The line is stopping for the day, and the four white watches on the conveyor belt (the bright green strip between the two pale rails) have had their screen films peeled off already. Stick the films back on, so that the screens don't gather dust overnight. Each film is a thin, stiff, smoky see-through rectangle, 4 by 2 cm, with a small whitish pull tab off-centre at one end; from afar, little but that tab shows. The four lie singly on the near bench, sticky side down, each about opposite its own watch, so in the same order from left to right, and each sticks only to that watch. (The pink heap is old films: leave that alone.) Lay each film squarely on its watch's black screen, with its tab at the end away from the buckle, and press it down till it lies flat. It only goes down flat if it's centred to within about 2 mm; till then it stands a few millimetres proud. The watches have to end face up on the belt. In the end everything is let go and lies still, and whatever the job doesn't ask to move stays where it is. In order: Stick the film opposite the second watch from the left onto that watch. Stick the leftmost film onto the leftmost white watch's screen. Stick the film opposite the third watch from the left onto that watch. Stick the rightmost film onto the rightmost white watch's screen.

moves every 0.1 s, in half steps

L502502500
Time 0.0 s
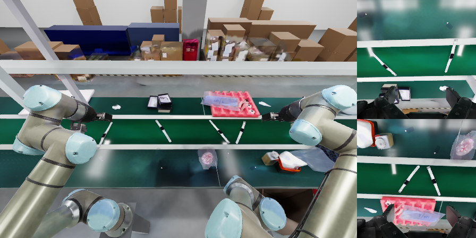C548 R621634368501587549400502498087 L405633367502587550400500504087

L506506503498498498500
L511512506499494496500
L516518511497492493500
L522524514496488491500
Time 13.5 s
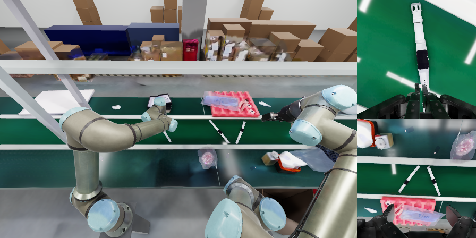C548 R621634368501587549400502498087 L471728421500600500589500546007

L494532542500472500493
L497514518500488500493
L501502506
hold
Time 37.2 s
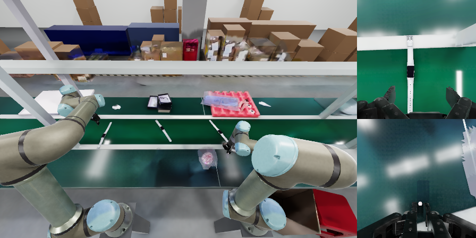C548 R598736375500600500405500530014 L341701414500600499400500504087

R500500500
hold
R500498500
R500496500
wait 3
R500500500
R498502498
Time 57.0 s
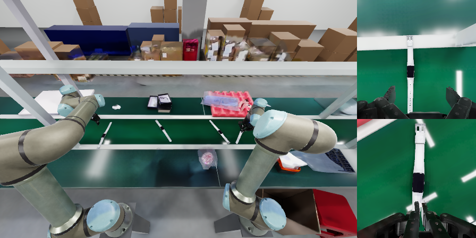C548 R635729418500600500586500450006 L341701414500600499400500504087

R492524529500510500494
R499506508
hold
hold
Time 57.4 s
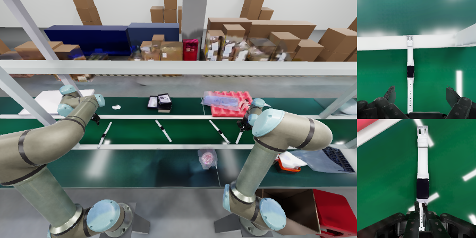C548 R635731421500600500585500447006 L341701414500600499400500504087

hold
R502504502
R504506503
R504506503
R504504503
R504504503
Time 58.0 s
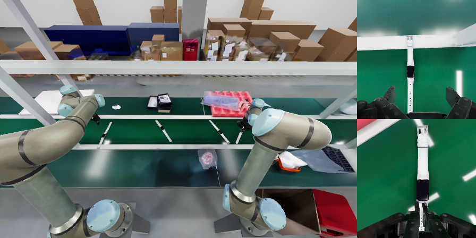C548 R635732421500600500585500447006 L341701414500600499400500504087

R504504503
R502504502
R502504502
R502506500
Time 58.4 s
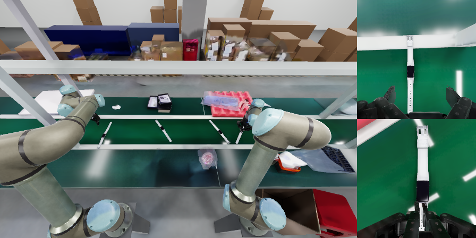C548 R635732421500600500585500447006 L341701414500600499400500504087

R502506500
R500506500
R500506498
R500504498
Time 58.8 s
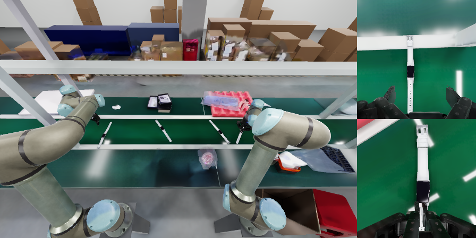C548 R636733421500600500585500447006 L341701414500600499400500504087

R500504498
R500504500
R500504500
R500504500
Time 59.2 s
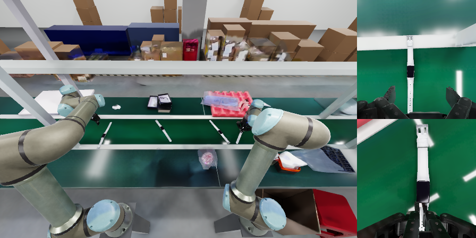C548 R636734421500600500585500447006 L341701414500600499400500504087

hold
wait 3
R500502498500498500514
R500500498500498500508
R500500498500498500514
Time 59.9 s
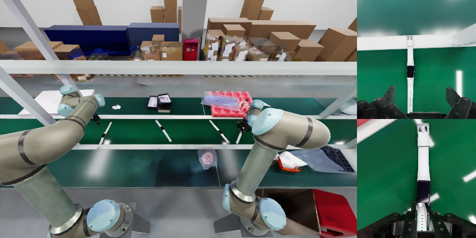C548 R635734421500600500586500448015 L341701414500600499400500504087

hold
R500488500500500500540
R500476500500500500540
R504440499500500500540
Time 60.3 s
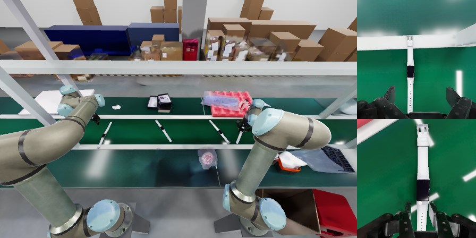C548 R635732421500600499585500448040 L341701414500600499400500504087

R509412496500500500540
R521384488500500500540
R528378481500500500529
R537378474502500498516
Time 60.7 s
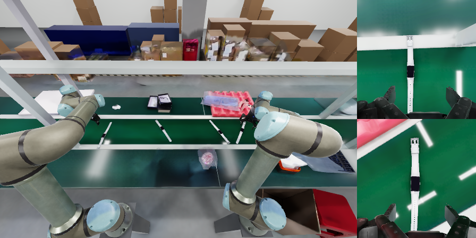C548 R638715419499600499585500448083 L341701414500600499400500504087

R540384471
R528428481
R514468492
hold
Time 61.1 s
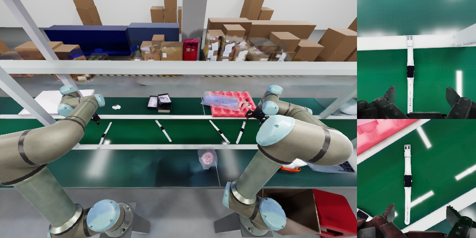C548 R643700415500600500585500448087 L341701414500600499400500504087

hold
hold
hold
hold
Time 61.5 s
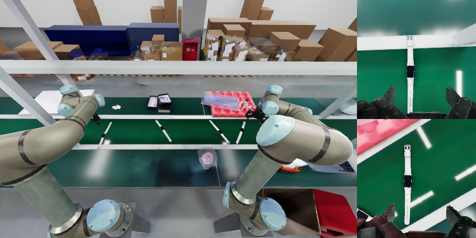C548 R644700415500600500585500448087 L341701414500600499400500504087

hold
hold
hold
hold
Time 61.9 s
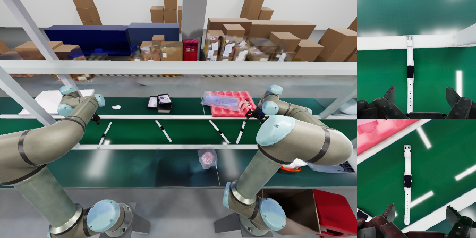C548 R644700415500600500585500448087 L341701414500600499400500504087

hold
hold
hold
hold
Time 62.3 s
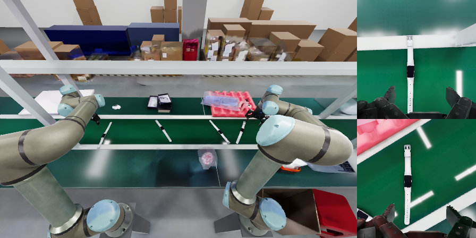C548 R644700415500600500585500448087 L341701414500600499400500504087

done
